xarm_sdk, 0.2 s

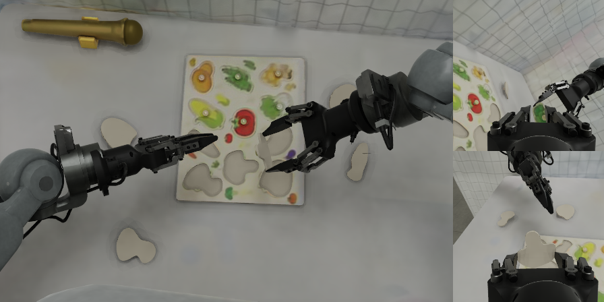R 414 -70 143, -23 73 -65, 97 25 -6, 63. L 418 28 168, 43 -89 -16, -41 -36 84, 25. Camera 105 -37 1086, 31 4 -95, 12 -99 0
right.set_servo_cartesian([413.6, -70.4, 143.0, -175.0, -49.6, 100.9])
right.set_gripper_position(598)
left.set_servo_cartesian([418.0, 28.1, 168.2, 101.1, -31.4, 20.3])
left.set_gripper_position(236)

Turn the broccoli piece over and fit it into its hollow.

right.set_servo_cartesian([425.4, -71.8, 145.9, -170.0, -55.4, 91.9])
right.set_gripper_position(203)
left.set_servo_cartesian([425.6, 15.1, 162.2, 95.4, -27.5, 20.1])
left.set_gripper_position(224)
